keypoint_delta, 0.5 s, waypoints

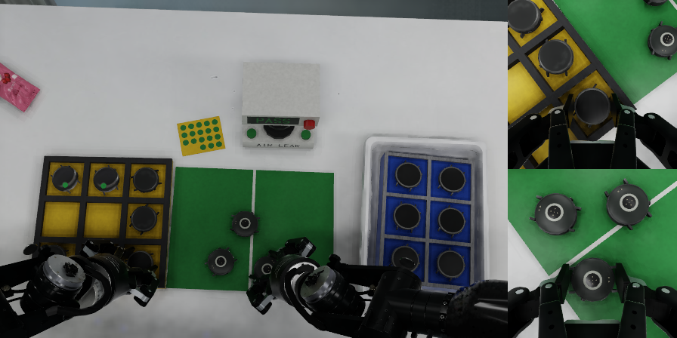R 20 1085 144, -34 91 26, 63 1 78, 52. L -194 1068 152, 26 91 33, 78 0 -62, 48. Camera 1101, 0 96 28, 100 0 0

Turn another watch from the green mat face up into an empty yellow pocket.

R500498502515500518485500482 L498498502507500494493500506
